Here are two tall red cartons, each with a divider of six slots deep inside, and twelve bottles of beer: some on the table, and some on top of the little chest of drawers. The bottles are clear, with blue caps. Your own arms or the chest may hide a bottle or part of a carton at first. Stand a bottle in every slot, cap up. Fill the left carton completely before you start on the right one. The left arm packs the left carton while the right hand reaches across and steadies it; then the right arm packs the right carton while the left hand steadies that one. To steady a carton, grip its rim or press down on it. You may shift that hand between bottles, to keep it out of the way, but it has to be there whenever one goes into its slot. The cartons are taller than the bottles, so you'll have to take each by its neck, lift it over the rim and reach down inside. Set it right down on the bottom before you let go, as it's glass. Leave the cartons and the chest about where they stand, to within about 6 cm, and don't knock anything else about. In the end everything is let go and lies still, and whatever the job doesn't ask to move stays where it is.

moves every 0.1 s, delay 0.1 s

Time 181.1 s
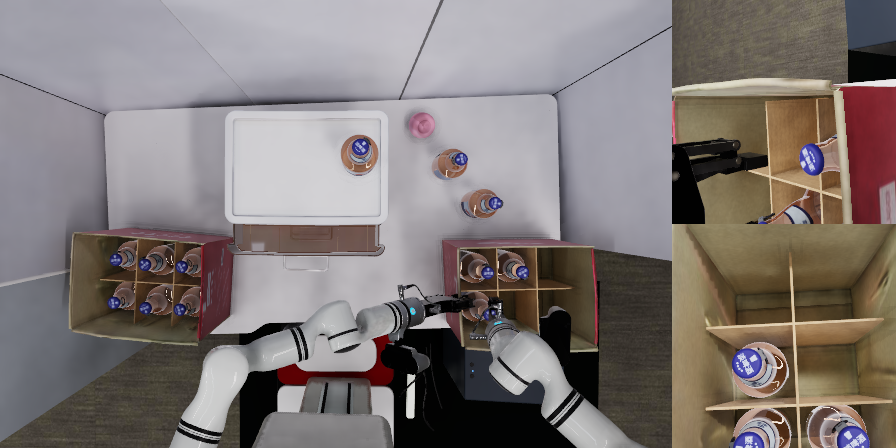C592 R573778204516599507508505400045e596676167 L560788205576564507436577496019e448716188

R492498572510481495500e491530527
R489497576510481494500e487535529
R490498573509482493500e482538530
R491501564506484492500e478540529
R494506552503488491500e474541526
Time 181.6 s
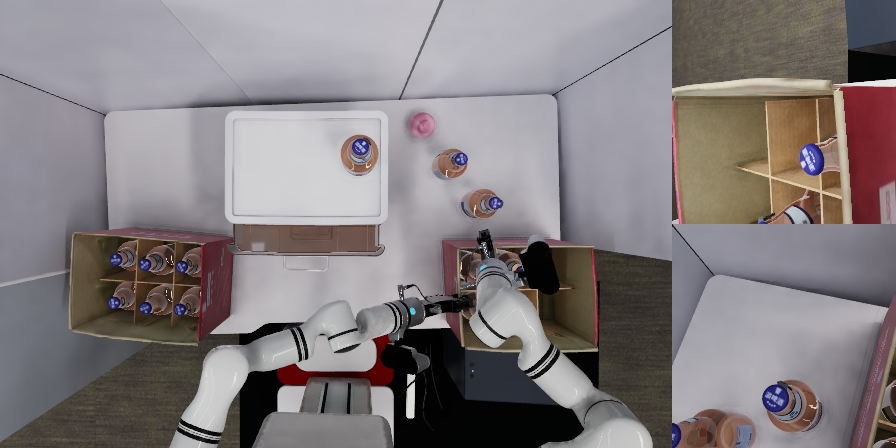C592 R571775241522593529542518411045e589691179 L560788205576564507436577496019e448716188

R496513537499491492500e471540523
R497519521495493492500e471537518
R499522508493495492500e471533514
R499523500492496494500e475528510
R500520495492497496500e480520506
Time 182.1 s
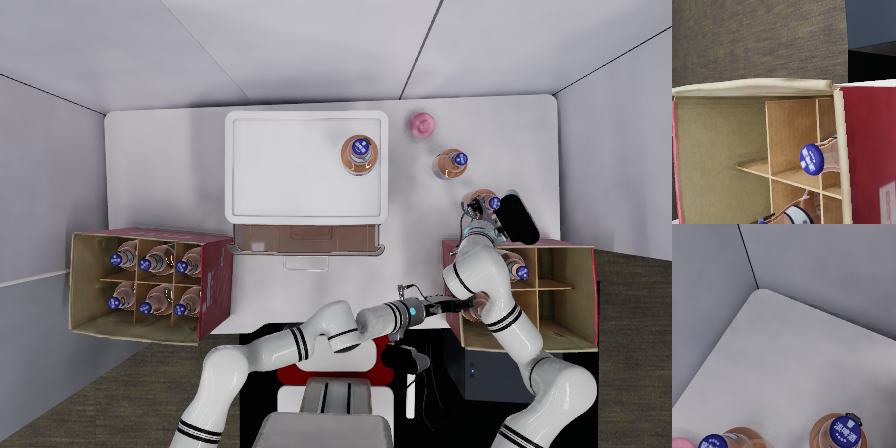C592 R571783252532591527555505417045e577707187 L560788205576564507436577496019e448716188

R499513494495499497500e488512503
R498506497e494505501
R498502499
hold
hold
